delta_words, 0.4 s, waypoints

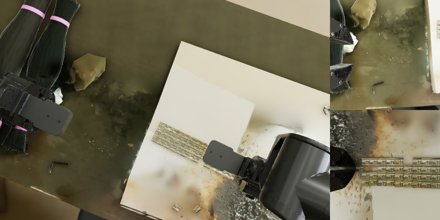R 193 938 -19, 0 100 0, 44 0 90, 3. L -261 827 122, 8 100 -3, -44 0 -90, 36. Camera 977, 0 99 15, 100 0 0

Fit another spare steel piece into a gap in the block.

R left 10 up 1 away 5 tipaway 0 close 1 L right 0 tipaway 0 open 1
